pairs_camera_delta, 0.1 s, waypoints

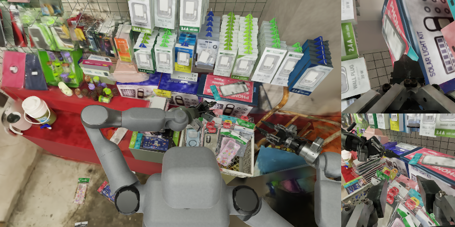R 416 54 959, -66 -47 58, 72 -60 33, 44. L 243 -59 1118, 72 -31 62, -30 67 68, 0. Camera 1512, -2 -48 -88

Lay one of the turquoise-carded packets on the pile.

R: position x=+1 y=+0 z=+0 rotation rx=+0.2 ry=-0.1 rz=+0.2 grip=+1 | L: position x=-2 y=+0 z=+9 rotation rx=+1.0 ry=+0.5 rz=-0.3 grip=+40
